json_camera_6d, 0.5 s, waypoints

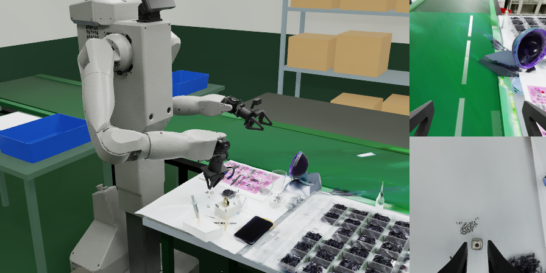R 28 206 1902, -16 84 52, 79 -21 57, 20. L 296 -51 2199, 77 51 -38, -57 30 -77, 89. Camera 880, 0 -94 -34
{"right": {"position": [0.028, 0.206, 1.902], "rotation": [-0.589, -0.506, 0.630, 0.793, -0.210, 0.573], "gripper": 0.020}, "left": {"position": [0.296, -0.051, 2.199], "rotation": [0.279, -0.808, -0.518, -0.568, 0.297, -0.768], "gripper": 0.089}}

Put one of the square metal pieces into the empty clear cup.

{"right": {"position": [0.029, 0.210, 1.898], "rotation": [-0.581, -0.500, 0.642, 0.800, -0.203, 0.565], "gripper": 0.021}, "left": {"position": [0.296, -0.051, 2.200], "rotation": [0.279, -0.808, -0.519, -0.567, 0.297, -0.768], "gripper": 0.089}}
